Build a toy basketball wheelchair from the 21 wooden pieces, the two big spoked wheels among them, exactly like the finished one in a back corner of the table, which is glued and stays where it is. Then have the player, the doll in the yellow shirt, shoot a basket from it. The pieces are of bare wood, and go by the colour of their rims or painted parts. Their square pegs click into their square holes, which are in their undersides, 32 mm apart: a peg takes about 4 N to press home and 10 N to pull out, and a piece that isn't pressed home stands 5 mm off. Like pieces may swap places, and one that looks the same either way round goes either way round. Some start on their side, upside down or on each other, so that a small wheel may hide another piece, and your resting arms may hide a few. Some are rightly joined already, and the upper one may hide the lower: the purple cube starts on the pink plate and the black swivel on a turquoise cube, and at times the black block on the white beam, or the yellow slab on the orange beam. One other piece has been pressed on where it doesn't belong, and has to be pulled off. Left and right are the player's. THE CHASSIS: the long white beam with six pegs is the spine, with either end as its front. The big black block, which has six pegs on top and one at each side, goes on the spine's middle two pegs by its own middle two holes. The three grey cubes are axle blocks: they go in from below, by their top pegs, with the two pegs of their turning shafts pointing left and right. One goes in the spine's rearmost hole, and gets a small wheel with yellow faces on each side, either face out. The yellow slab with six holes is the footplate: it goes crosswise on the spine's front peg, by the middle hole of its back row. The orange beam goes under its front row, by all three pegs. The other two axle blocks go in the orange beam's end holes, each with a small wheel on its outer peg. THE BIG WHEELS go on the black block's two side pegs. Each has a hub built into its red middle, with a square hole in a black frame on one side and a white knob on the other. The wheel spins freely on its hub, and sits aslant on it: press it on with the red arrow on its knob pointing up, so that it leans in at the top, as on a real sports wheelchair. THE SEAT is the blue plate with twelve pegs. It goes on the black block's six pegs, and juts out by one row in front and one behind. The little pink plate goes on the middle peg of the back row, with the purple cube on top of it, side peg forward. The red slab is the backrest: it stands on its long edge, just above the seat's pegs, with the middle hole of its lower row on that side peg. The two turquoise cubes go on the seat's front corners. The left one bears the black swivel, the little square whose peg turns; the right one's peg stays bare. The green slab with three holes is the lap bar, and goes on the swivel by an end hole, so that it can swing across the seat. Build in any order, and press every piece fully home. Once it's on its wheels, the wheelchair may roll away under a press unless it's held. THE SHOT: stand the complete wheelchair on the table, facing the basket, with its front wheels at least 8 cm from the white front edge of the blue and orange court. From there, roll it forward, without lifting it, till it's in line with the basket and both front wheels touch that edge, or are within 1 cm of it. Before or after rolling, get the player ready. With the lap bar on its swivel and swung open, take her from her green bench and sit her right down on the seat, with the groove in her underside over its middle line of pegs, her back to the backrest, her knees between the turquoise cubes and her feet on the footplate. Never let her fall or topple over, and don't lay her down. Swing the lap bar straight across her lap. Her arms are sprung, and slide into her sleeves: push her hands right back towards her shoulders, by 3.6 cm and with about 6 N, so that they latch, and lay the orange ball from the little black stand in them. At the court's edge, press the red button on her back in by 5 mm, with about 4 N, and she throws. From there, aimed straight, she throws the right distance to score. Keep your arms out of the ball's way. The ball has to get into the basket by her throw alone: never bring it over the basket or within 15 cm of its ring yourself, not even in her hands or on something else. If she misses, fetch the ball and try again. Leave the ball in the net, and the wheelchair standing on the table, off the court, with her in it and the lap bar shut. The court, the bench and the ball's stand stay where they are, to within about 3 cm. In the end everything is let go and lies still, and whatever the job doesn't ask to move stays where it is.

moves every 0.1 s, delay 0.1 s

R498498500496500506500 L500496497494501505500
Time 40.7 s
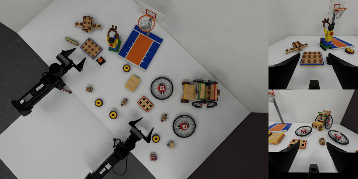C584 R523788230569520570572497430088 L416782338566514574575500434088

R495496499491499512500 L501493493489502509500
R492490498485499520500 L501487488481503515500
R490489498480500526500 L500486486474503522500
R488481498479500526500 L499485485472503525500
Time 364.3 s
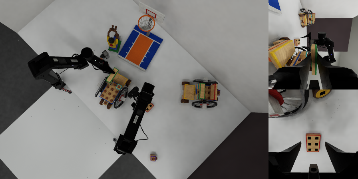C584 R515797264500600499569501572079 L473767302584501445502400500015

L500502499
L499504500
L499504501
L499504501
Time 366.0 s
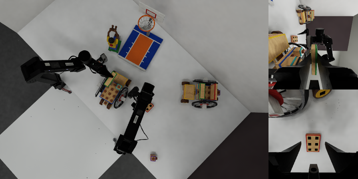C584 R515797264500600499569501572079 L470760294583502445503400500015

L497480483
L497482485
L498483487
L499486491
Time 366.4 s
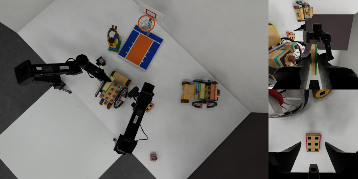C584 R515797264500600499569501572079 L469755287583503445504400501015

L499487494
L500488498500498497490
L501490500500499497490
L501491500
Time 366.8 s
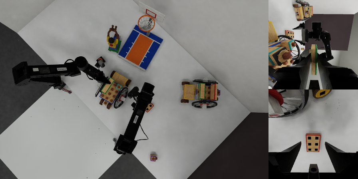C584 R515797264500600499569501572079 L468754285584503446504400501015

L501491500
L501491500500500497490
L501491500500500497490
L501492500
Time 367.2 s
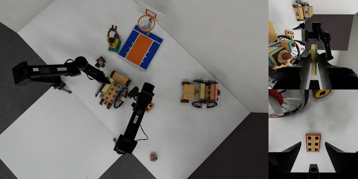C584 R515797264500600499569501572079 L468753285584502446503400501015

L500495500
L500497500
hold
hold
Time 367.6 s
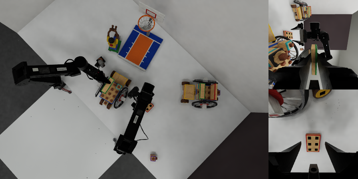C584 R515797264500600499569501572079 L468752285584501446502400501015

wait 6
L501503504
L502506507
L503512514
L504516517501502500490
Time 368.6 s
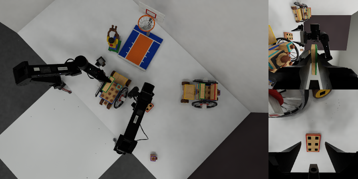C584 R515797264500600499569501572079 L470754288585501447502400501015

L504518519
L503518519
L503515518501503499490
L503514516501503499490
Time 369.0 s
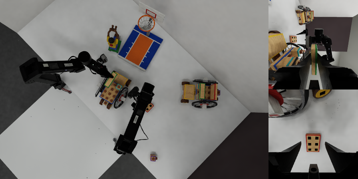C584 R515797264500600499569501572079 L471760295584502446503400501015

L502511512
L501510510
L500507507
L500505504
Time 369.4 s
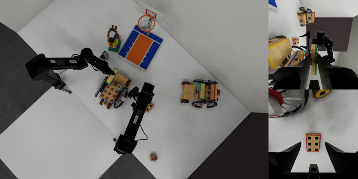C584 R515797264500600499569501572079 L473765300583502445502400501015

L499503501
L499504500
L499504500
L499504500
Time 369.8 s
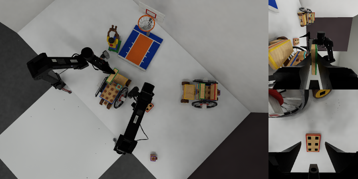C584 R515797264500600499569501572079 L473765301583501444502400500015

L498503500
L498503500
L498504500
L498504499
L499503499
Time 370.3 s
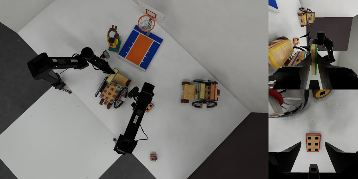C584 R515797264500600499569501572079 L473766301583501444502400500015

L499502500
L499503500
L499503500
L500503500
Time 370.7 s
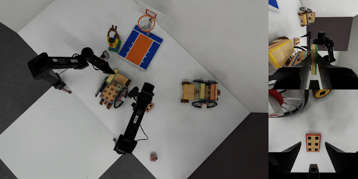C584 R515797264500600499569501572079 L473766301583501444502400500015

L500503500
L499504500
L499504500
L500504500
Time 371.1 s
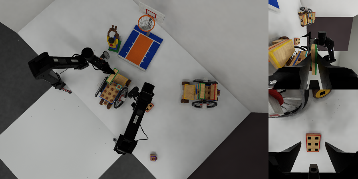C584 R515797264500600499569501572079 L473767301583501444501400500015

L500505500
L499505500
L499505500
L500505500
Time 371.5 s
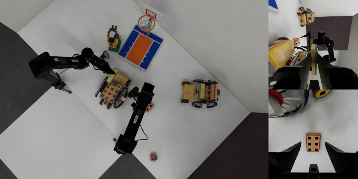C584 R515797264500600499569501572079 L473766301583500444500400499015

L500506500
L499505500
L499505500
L500505500
L500505500
L499500500
L499496499
L499497499
L500497500
L500498500
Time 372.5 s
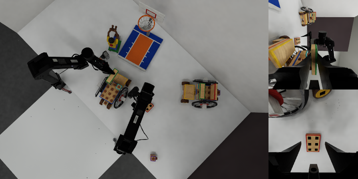C584 R515797264500600499569501572079 L472767301583502444503400501015

L500499500
L499499499
L498500499
L499500500
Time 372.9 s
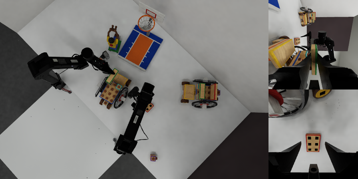C584 R515797264500600499569501572079 L472767301583502444502400500015

L499500501
L501500502
L502500502
L503500501
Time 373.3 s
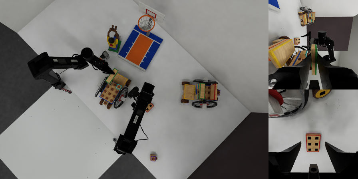C584 R515797264500600499569501572079 L472767301583501444502400500015

L503500499
L502500498
L500500498
L500502500
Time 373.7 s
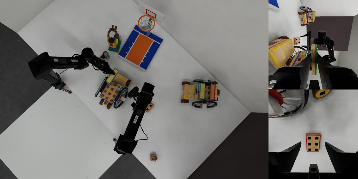C584 R515797264500600499569501572079 L473767300582501443502400500015

L499504501
L500504501
L500504501
L500504501
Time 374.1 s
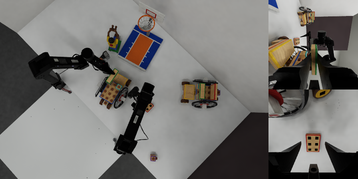C584 R515797264500600499569501572079 L473766300583500444500400499015

L500504501
L500505501
L500505501
L499504501
L499503501
L500499502
L501495503
L501495502
L501495502
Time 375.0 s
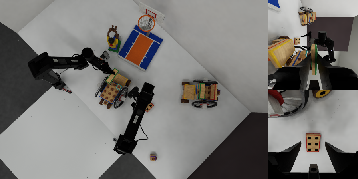C584 R515797264500600499569501572079 L473767301583502444504400501015

L501494501
L501494501
L501494501
L501494501
L500495500
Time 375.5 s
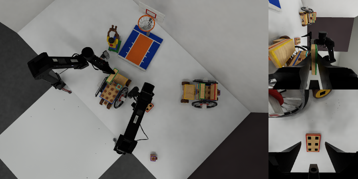C584 R515797264500600499569501572079 L473767301583502444503400501015

L500496500
L500497500
hold
hold
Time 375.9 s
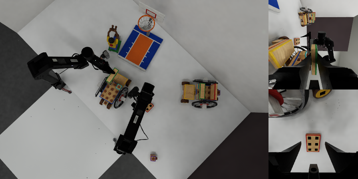C584 R515797264500600499569501572079 L473766301583502444502400500015

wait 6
L501501499
L502502499500501500490
L502503499
L500503499
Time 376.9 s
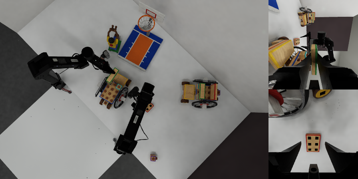C584 R515797264500600499569501572079 L473766301583501444502400500015

L500503498
L500504498
L500505499
L500505499
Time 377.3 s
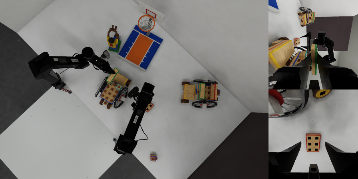C584 R515797264500600499569501572079 L473766301582501443501400500015

L500505499
L499505498
L499505499
L500505499
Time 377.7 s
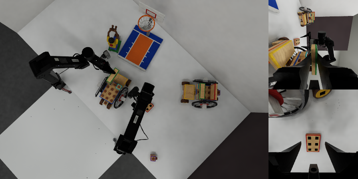C584 R515797264500600499569501572079 L473766301582501443500400499015

L500505499
L500505499
L500505499
L500505499
L500505499
L499505499
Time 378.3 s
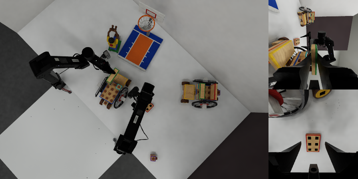C584 R515797264500600499569501572079 L473766301582500443500400500015

L499500499
L499496498
L499497498
L500497500
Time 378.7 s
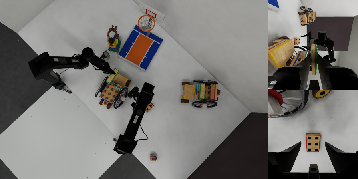C584 R515797264500600499569501572079 L473767301582502443503400501015

L500498501
L500499501
L500499499
L499500498
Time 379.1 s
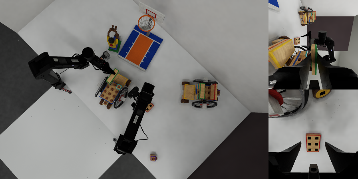C584 R515797264500600499569501572079 L473767301582502443502400500015

L498500500
L498500502
L499500503
L501500503
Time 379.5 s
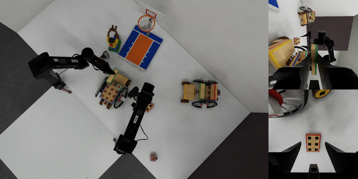C584 R515797264500600499569501572079 L473767301582501443502400500015

L502500502
L503500501
L502500500
L501500498
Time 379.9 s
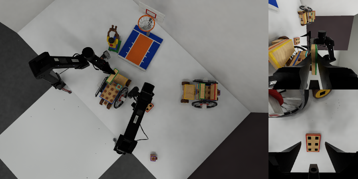C584 R515797264500600499569501572079 L473767300582501442501400500015

L500502500
L499505502
L499504502
L499504502
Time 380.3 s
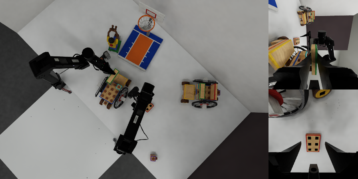C584 R515797264500600499569501572079 L473766300582500443500400499015

L499505502
L499504502
L499504502
L499505502
L499505502
L499505502
L499500503
L498495504
L495487494
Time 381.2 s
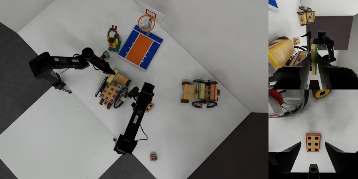C584 R515797264500600499569501572079 L473767301582502443502400500015

L494478482
L494476477
L495479480
L495481483
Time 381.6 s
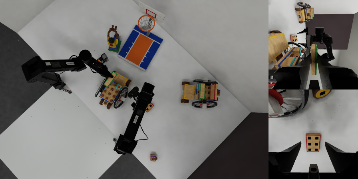C584 R515797264500600499569501572079 L470759293581502442502400500015

L495482484
L496484486
L497485488
L498488492
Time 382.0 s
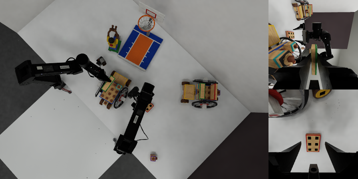C584 R515797264500600499569501572079 L468755287581502442503400500015

L499489494
L500491498
L501492500
L501492501
